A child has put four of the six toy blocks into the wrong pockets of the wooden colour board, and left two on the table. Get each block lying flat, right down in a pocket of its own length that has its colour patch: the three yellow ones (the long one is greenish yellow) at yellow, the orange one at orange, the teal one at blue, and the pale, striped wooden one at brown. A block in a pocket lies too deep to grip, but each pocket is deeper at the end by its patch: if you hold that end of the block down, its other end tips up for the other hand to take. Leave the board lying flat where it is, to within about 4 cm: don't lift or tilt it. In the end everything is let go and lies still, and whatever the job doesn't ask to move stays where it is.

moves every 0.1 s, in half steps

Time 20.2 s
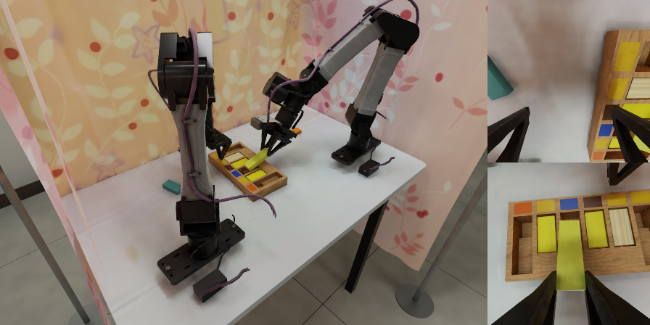C536 R515635449451580466447504584028 L472638437502600502578497562090

R428474547489484528490 L486500525503506497500
R427474548489484528490 L491500513503506497500
R427476548489484528490 L496498507
R429476549491484526490 L499496504
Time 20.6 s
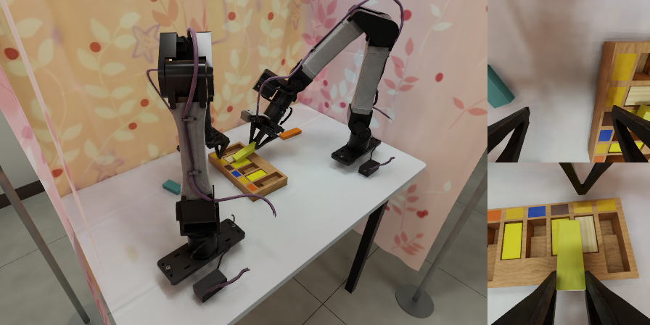C536 R506636460447576462446504584028 L470639439502600502579497561090

R448474529492486522490 L499496504
R455474522493486520490 L499496504
R462478517493486520490 L499496504
R461482521493488518490 L500496506
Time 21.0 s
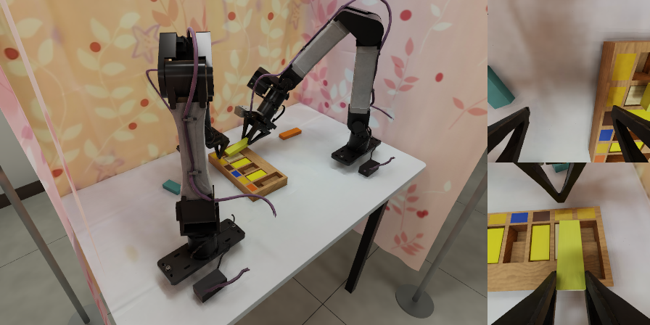C536 R500636466444572459444503583028 L470639439503600503580496560090

R465484523494490516490 L500496506
R467480517494490516490 L502498504
R472478511494490516490
R478484505495492515490
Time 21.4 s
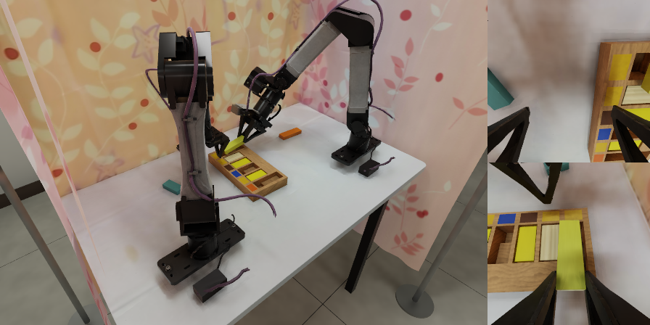C536 R497637469443570458443503582028 L470638439504600503580495560090

R482492500495492512490
R484496497495492512490
R484500500497494510490
R484496500497494510490
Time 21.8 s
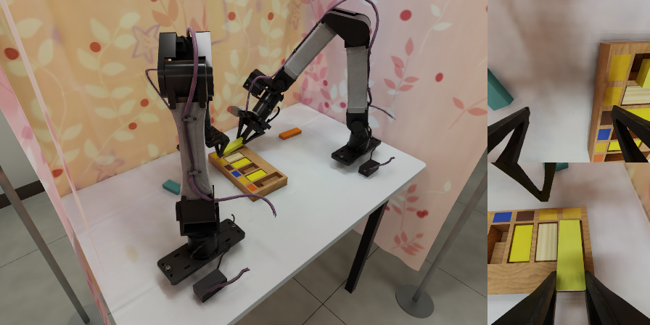C536 R496638470442570457443503582028 L470638440504600504580495560090

R486490498497494510490
R490490497497494510490
R491488498498494509490
R493490496498494509490
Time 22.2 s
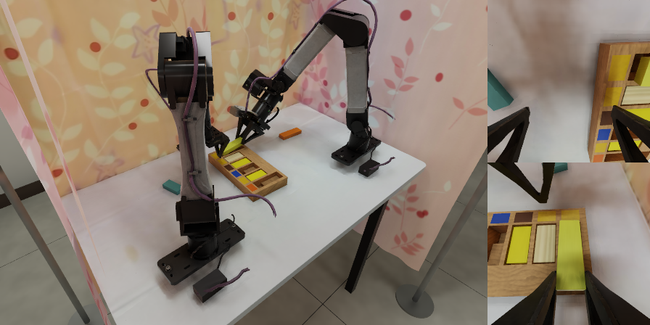C536 R496639470442569457442503582028 L470638440504600504580495560090

R493488496496494507490
R494490498498496506490
R494492498499496504490
R494492498
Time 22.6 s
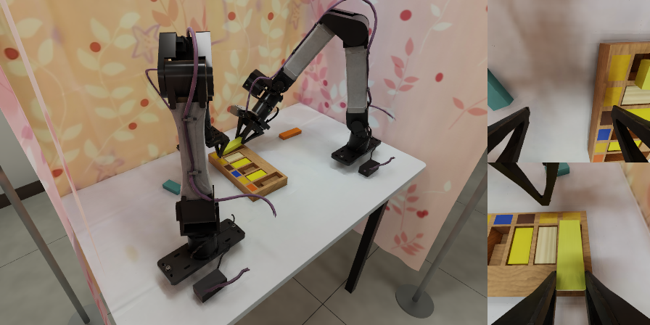C536 R495638470441567455441502581028 L470638440504600504580495560090

R496494499
R497496500
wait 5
R502500504
R502498507504502498490
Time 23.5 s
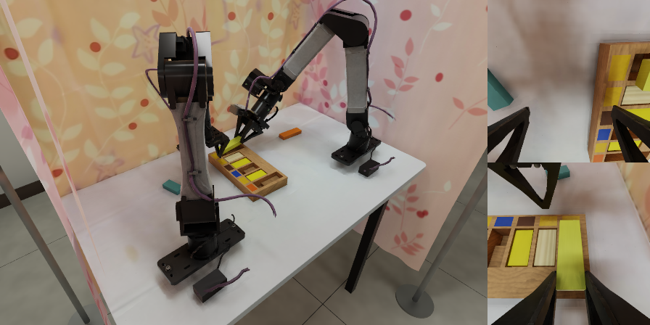C536 R494637470441566455440501580028 L470638440504600504580495560090

R503498505
R505500504
R505510504
R505516504501502496490
R503522505
R502526504
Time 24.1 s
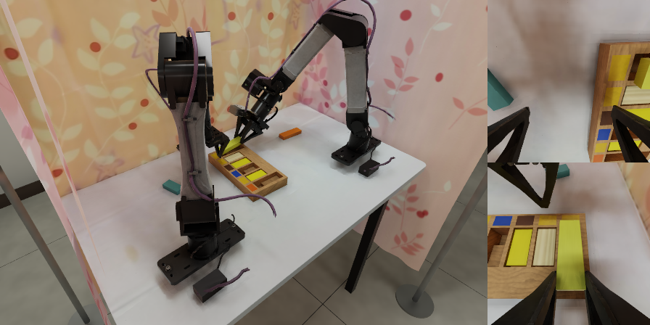C536 R494638470441567455440502580028 L470638440504600504580495560090

R500526503
R497524503500502497490
R499524502
R502520501
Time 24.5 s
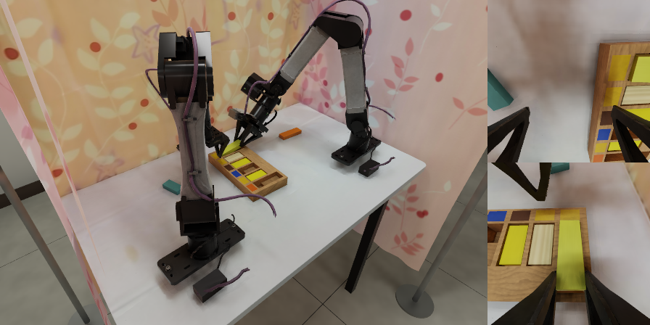C536 R494641470442567454440503580028 L470638440504600504580495560090

R502510501
R502506501
R502506501
R502506501
R502506501
R502506501
R502506501
R502506501
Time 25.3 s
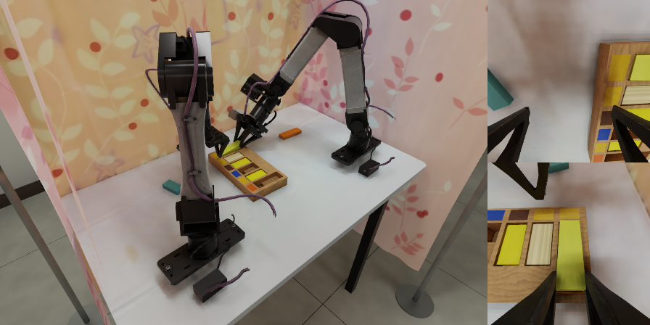C536 R494642470442567454440502580028 L470638440504600504580495560090

R503506500
R503504500
R503504500
R503504500
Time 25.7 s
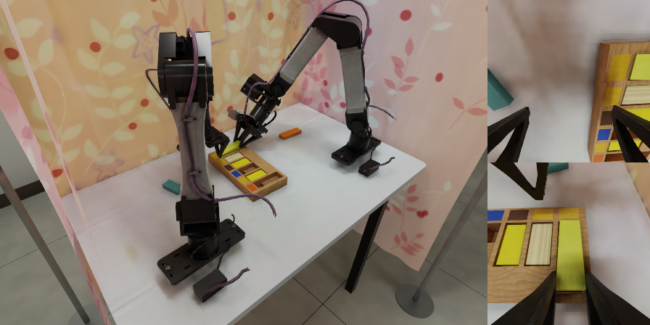C536 R494642470441567454441503580028 L470639440504600504580495560090

R504504501501500498516 L515504510
R504504501501500498516 L531510522
R503502500501500498513 L538512530
R504502498 L541514535
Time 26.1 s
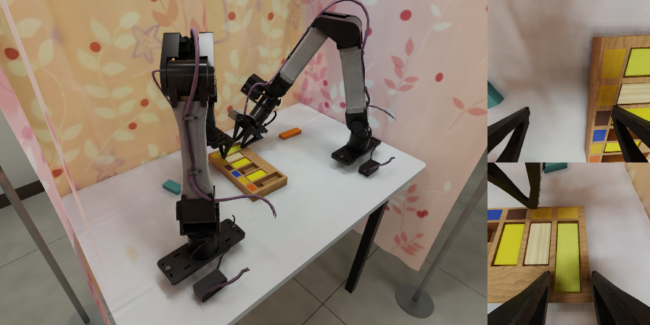C536 R494642470441567455441502581043 L474640440504600502581496559090

R504482498 L524504534
R504462498 L511498528504494498500
R502454470501498496500 L504496520
R496444446504496498500 L501496517
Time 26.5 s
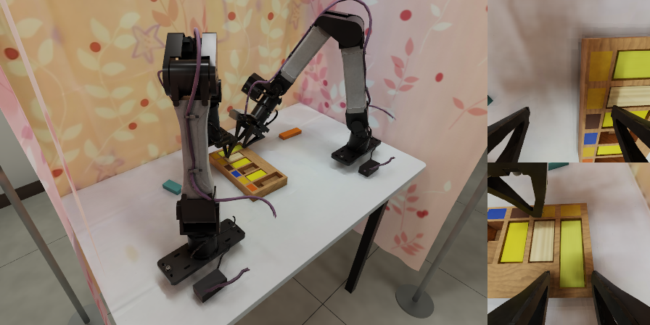C536 R495641469443569455441504581043 L476641442504600502580495560090

R491450452 L501498514
R490472450506500500500 L501498514
R494490461505504497500 L501498511
R494496461505504497500 L501500508
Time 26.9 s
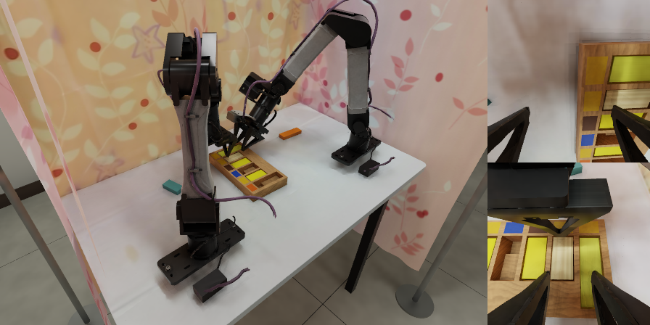C536 R494639460446571456439503579043 L476641444504600503579495561090

R495502469 L500506503499500502500
R492504485 L500512500
R491506498502504504500 L500514500497500500500
R492508501 L500514500
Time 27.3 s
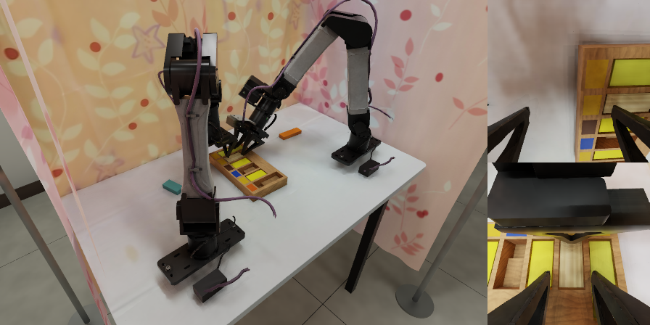C536 R494640458445572457440502580043 L476642444504600502579495561090

R493512496 L501516498496502499500
R495514496 L500514500
R495508496 L500516500496502502500
R495502496 L500516500
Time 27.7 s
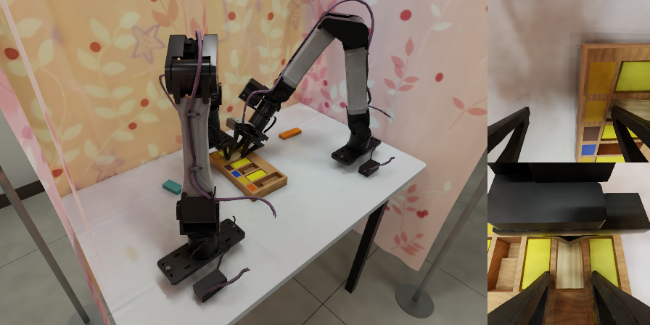C536 R494643458445572458440502580043 L476645444505600500579496561090

R495498496 L500514500497502500500
R497498495 L500508500
R498498496 L501506498
R500500494
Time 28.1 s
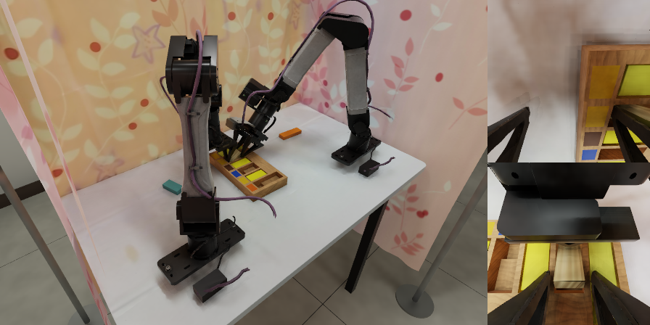C536 R494642458445572458440501580043 L476646444505600499579497561090

R500500494
hold
hold
hold
hold
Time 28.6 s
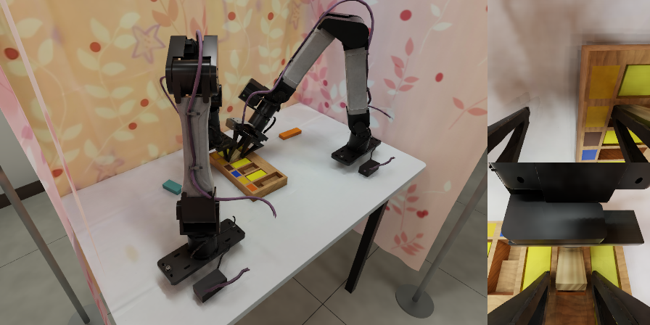C536 R494642457445572458440501580043 L476646444505600499579497561090

R500500500500500500476
R500500500501500498476
R500500500501500498487
R500500500500500500491
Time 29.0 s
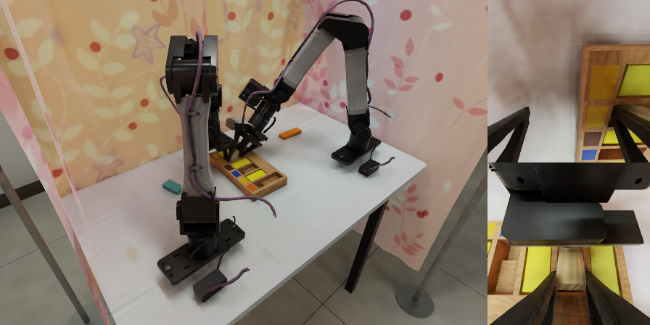C536 R494642457444572458440501580029 L476646444505600499579497561090

R500500500500500500491
R500500500501500498491
L500480500503500500500
L501460498506500500500
R502482504 L482438484507500501500
R503464508500502500490 L461416469508500499500
R505442510 L475430447508500499500
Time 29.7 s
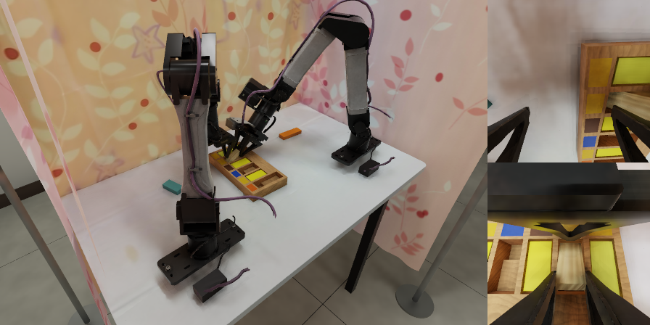C536 R494642457445572458440502580029 L474640443505600503579494561090

R507422511 L495464422
R502420507 L522500419
R502428504 L529512438
R523454510495498506490 L519502474
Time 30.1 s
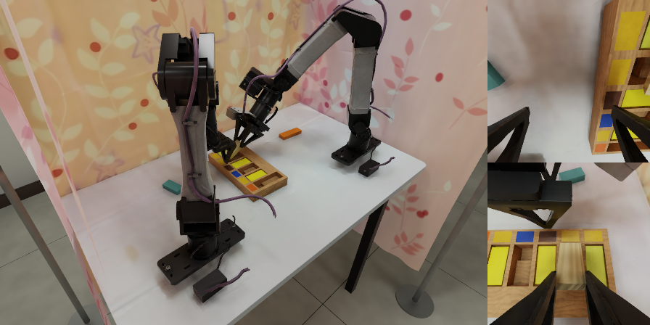C536 R495633458445573459441501581029 L476639432505600500581496559090

R548470515493498508490 L507492492507496501500
R571478519490498512490 L501488498507494501500
R585482518487496515490 L500488497506494500500
R577480511487494518490 L500488494504494501500
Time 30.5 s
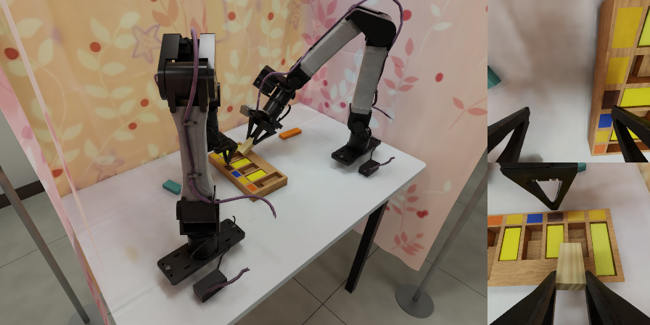C536 R507633462444571458444504582029 L477639433505600501581495559090

R573476510488492524490 L499488492504494501500
R572474509488490526490 L500490494
R569476509489490528490 L500494494
R570484507491490526490
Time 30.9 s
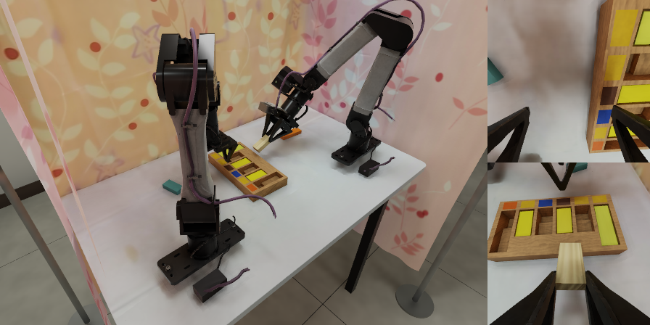C536 R519633465438565457445503583029 L477638432505600504579494561090

R574494503489488525490
R572500499487488521490
R548512491490488518490
R523518485493486515490
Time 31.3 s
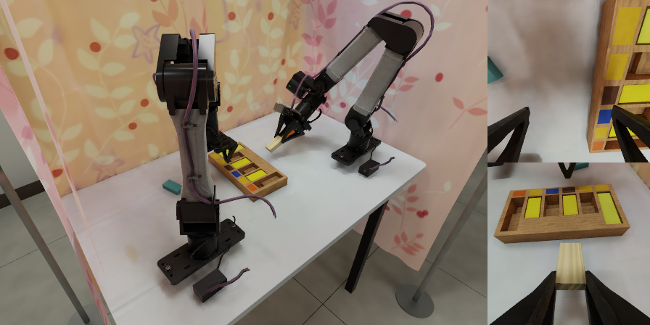C536 R529636467435561454444503583029 L477638432505600503579494561090

R507522482494488513490
R498518490497492513490
R494510495498494517490
R491500498498494517490
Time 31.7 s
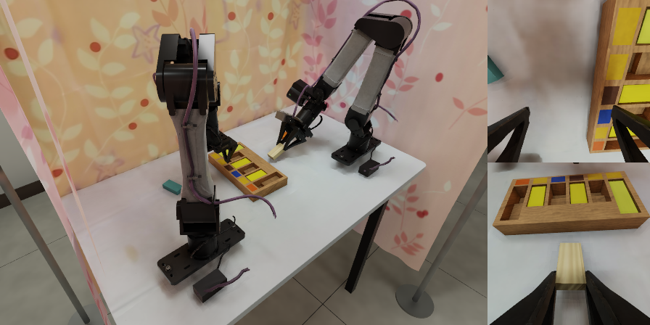C536 R530642466437560452442505582029 L477638432505600503579494561090

R491498498498496514490
R493498496498496514490
R495500496497496513490
R497504495497496510490
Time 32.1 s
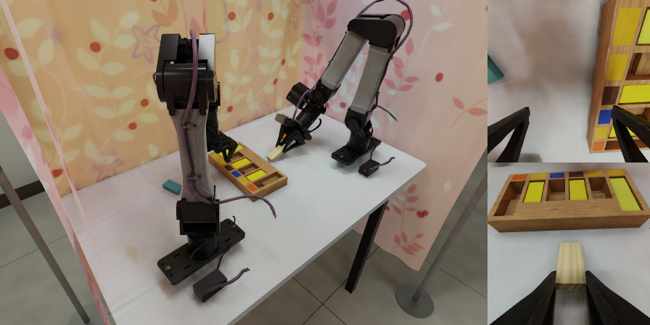C536 R529644466436559452442503581029 L477638432505600503579494561090

R497500495497496510490
R498496496497496510490
R501494496496498507490
R504494495498498506490
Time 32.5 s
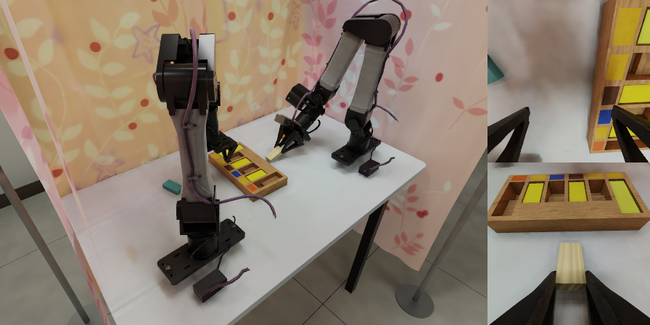C536 R529645466435558451441502581029 L477638432505600503579494561090

R504494495496498505490
R504494495
R504494495
R502494494
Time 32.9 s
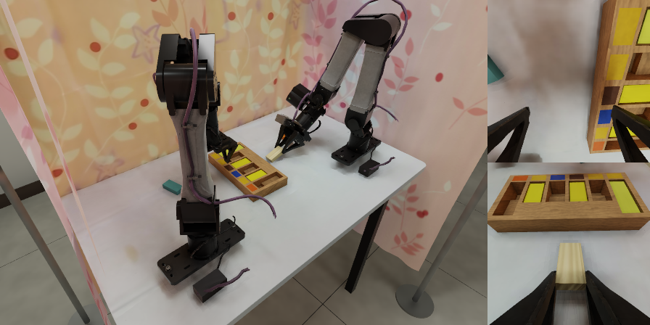C536 R529645466434557451441501581029 L477638432505600503579494561090

R501494496
R500494497
hold
hold
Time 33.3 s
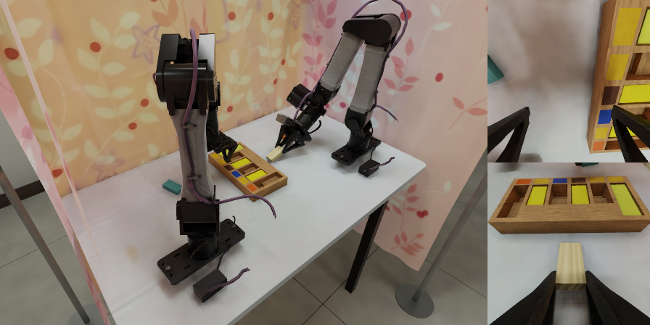C536 R529644465434556450440502580029 L477638432505600503579494561090

hold
hold
hold
hold
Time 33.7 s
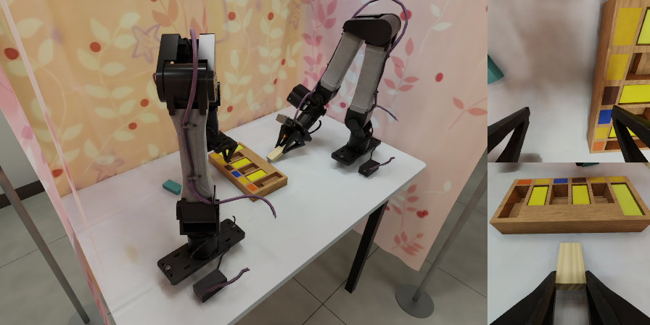C536 R529644465434556449440502580029 L477638432505600503579494561090

hold
hold
hold
R499500502502500501515 L514506512
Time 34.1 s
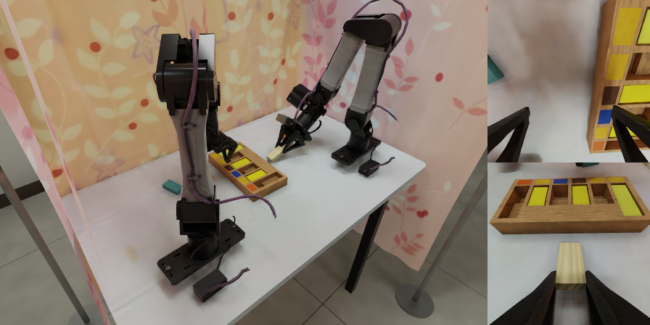C536 R529644465434556449440502580030 L477638432505600503579494561090

R499500502502500501515 L527512521
R499500502502500501512 L533516529
R499498502 L531520535500498500500
R499478502 L517514533
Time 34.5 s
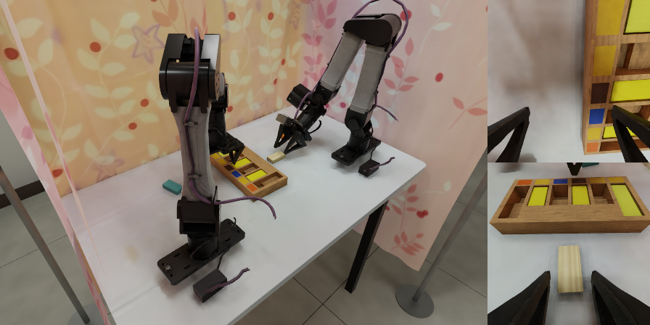C536 R529644465434556449440502580043 L482640433505600502581495558090

R499458502 L508506528
R479448487503500497500 L500502521
R460450473503500490500 L500502518
R443476459503500481500 L498504517
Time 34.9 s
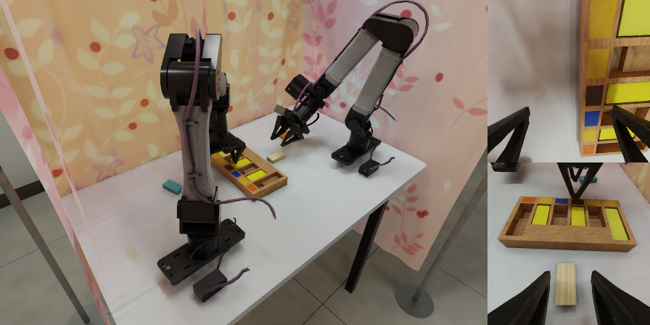C536 R525635462434555449437497578043 L482640434505600503581494559090

R432500460505506475500 L500504516
R431514475507512477500 L500504513
R422514483510516479500 L499502507
R412510485514516483500
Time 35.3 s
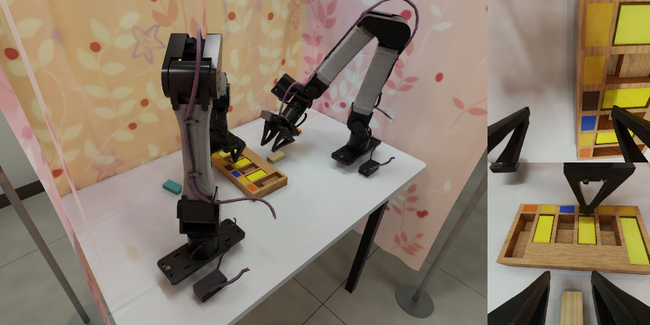C536 R516635455442563448435503576043 L482641436505600503580494560090

R414504484515514489500
R416506484515514489500
R427510487513514490500
R434512488513514490500
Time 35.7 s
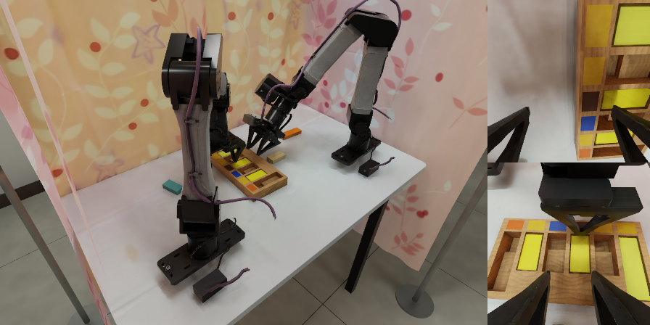C536 R505635450445568452436502577043 L482641436505600503580494560090

R453510497509512492500
R469520502508512494500 L500506500497500500500
R479530506507510495500 L498512499
R482534503507508495500 L498514499
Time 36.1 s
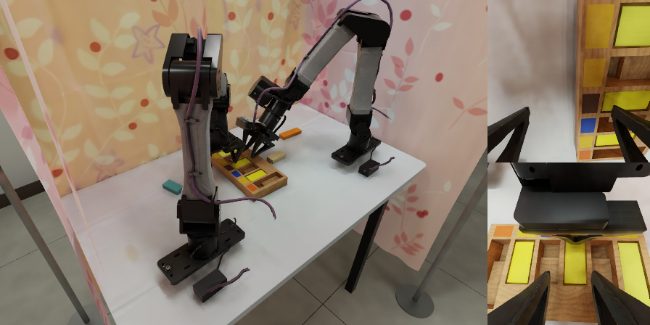C536 R502638449446571455438503579043 L482641437505600503580495560090

R480528502506506500500 L498514499497500500500
R479522503506506502500 L500516497
R480520504506504505500 L500518497494500500500
R483516504505504504500 L498512496
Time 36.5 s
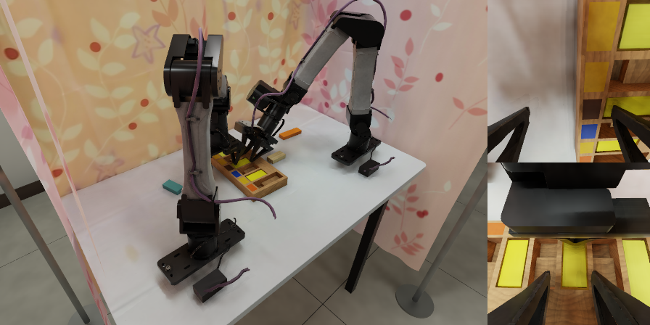C536 R501641449446572455439504579043 L482644437504600501580496560090

R487512502505504504500 L498514496
R490510502506504502500 L500512497497500500500
R490510502504504501500 L500514497
R493512502504504501500 L500512497
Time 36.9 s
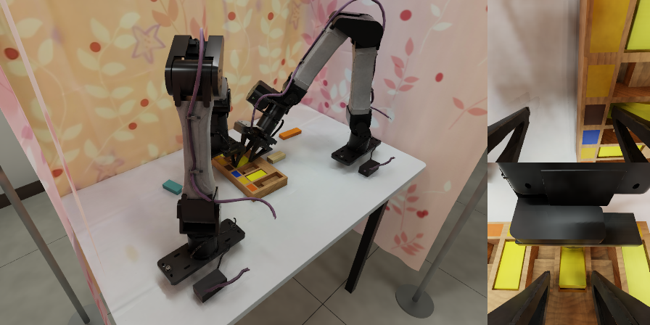C536 R500641449445571455439503579043 L482645437504600500580497560090

R493512502504504501500 L500506497
R495510503 L498504496
R499508502 L500502494
R500506503 L500502494
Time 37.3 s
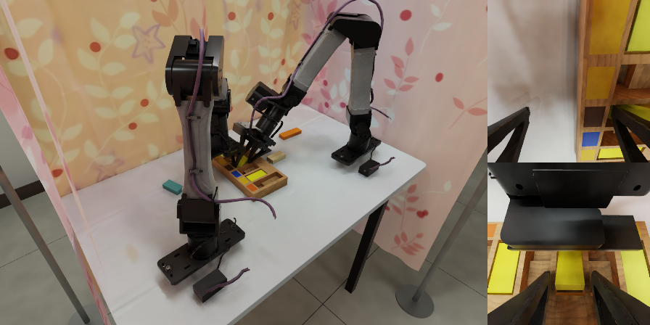C536 R499642449444571457440501580043 L482646437504600500580497560090

R502504501 L500502494
L500502494
L500502494
L500502494
L500502494
L500502494
L500502494
L501502496
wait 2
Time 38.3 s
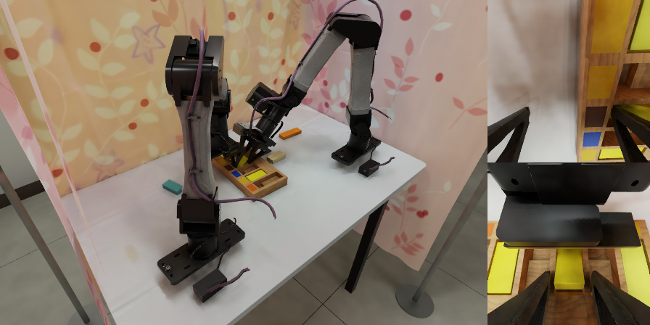C536 R499642450444572458440501580043 L482646437504600500580497560090

R501500498500500500476
R501500498500500500476
R501500498500500500487
R500500500500500500492
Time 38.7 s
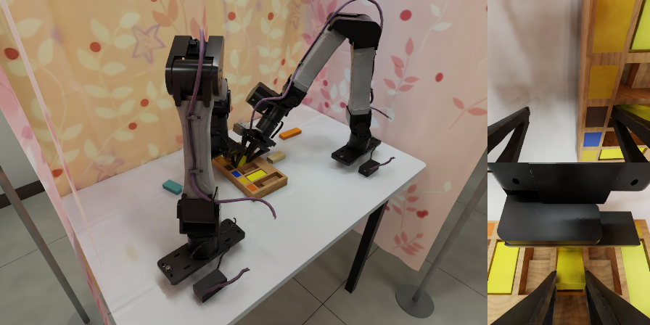C536 R499642449444572458440501580028 L482646436504600499580497560090

R500500500500500500492
R500500500500500500492
L500478500503500500500
R500498500 L500454500506500500500
R500486503 L480438486506498500500
R502472504 L460424476508498499500
R502464507 L453430472508498499500
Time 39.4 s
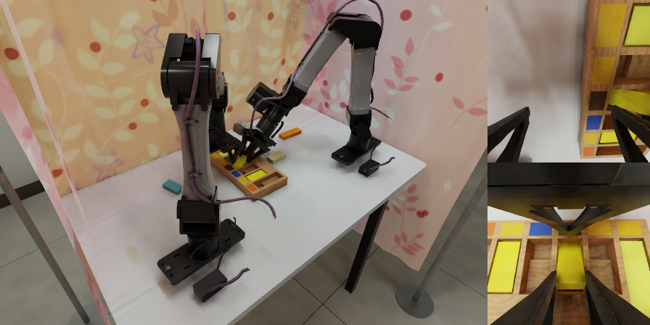C536 R500642449445572458440501580028 L479639434504600502578495562090

R502450507 L436452464506492505460
R499438507 L429472460505486510460
R499436504 L426482463507484514479
R499440504 L418482469510478519500
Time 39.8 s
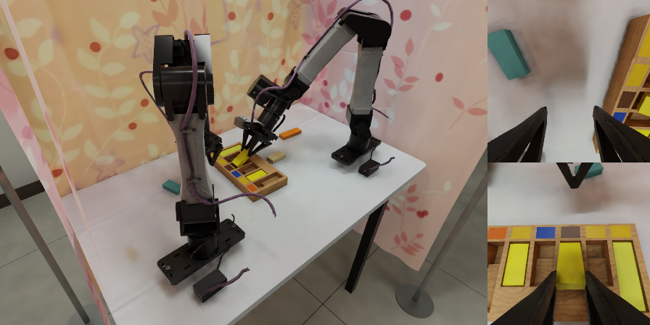C536 R501636450445573459441501581028 L469636427501600504572497570050

R499446504 L413482478513476522500
R498454506 L421484488513478522500
R491458511494500510490 L417492489515476523500
R483462517489500519490 L416500491516474524500
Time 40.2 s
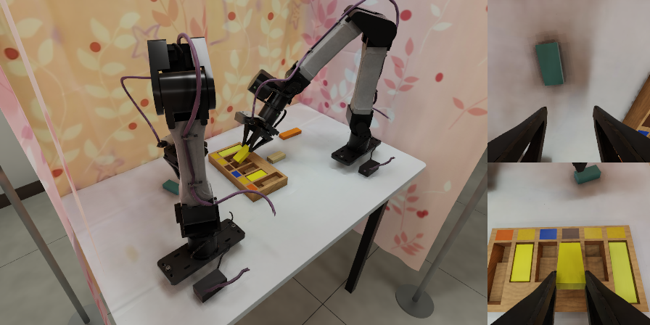C536 R501633451445572458441502581028 L457636422491599505561501579050

R484466515489498519490 L430500495514480520500
R479466521482496530490 L452506509514488515500
R474464525476496537490 L472514521514496512500
R470478529474496543490 L482510521512498508500
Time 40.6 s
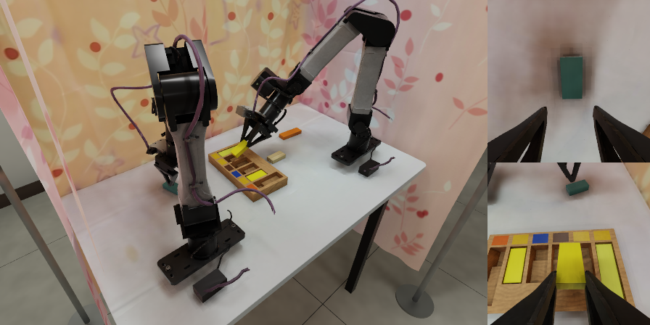C536 R500631456437563454443503582028 L452639420486599507555502583050

R467490527475494544490 L486504520509500508500
R471488512482492537490 L486496520508500507500
R475484505487492531490 L487496515506500505500
R477478499493492526490 L490496512505500504500
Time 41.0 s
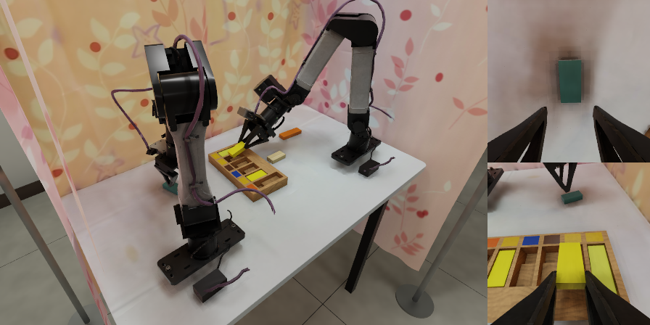C536 R497635458431552449442504582028 L451640421485598509555501583050

R482488500496494520490 L489496509
R489500501497496513490 L491496508
R492502503497498510490 L492496506
R493504505497498510490 L496496505
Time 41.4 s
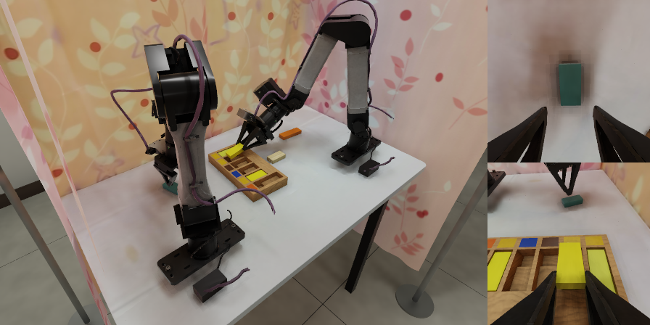C536 R496636458430548448441502581028 L450640421484598510555501584050

R493504505497498510490 L496496505
R493502505496498507490 L499496504
R495496503496498507490 L499496504
R495490503496498507490 L499496504
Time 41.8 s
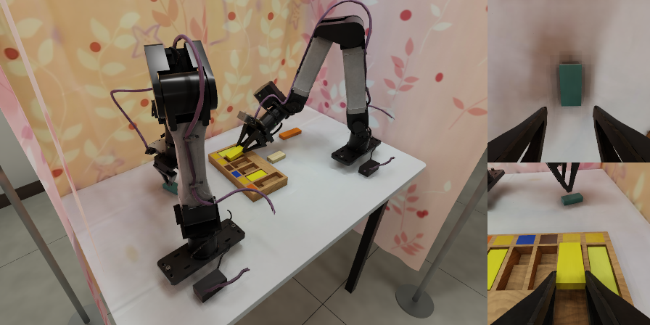C536 R496638458429547447441502581028 L450640421484598510555501584050

R495488503498498506490 L499496504
R496490505 L499496504
R497490503 L499496504
R497490503
